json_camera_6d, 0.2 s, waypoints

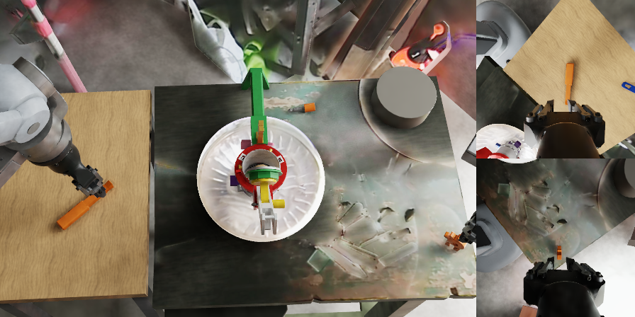R 369 120 933, -2 41 91, 59 -73 34, 26. L -239 51 968, 14 40 90, -74 -56 37, 31. Camera 959, 0 -44 -90
{"right": {"position": [0.369, 0.120, 0.933], "rotation": [-0.804, -0.547, 0.231, 0.594, -0.728, 0.343], "gripper": 0.026}, "left": {"position": [-0.239, 0.051, 0.968], "rotation": [-0.657, 0.722, -0.217, -0.740, -0.562, 0.369], "gripper": 0.031}}

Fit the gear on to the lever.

{"right": {"position": [0.370, 0.120, 0.933], "rotation": [-0.802, -0.550, 0.233, 0.597, -0.728, 0.336], "gripper": 0.026}, "left": {"position": [-0.249, 0.051, 0.972], "rotation": [-0.674, 0.695, -0.251, -0.733, -0.587, 0.344], "gripper": 0.029}}
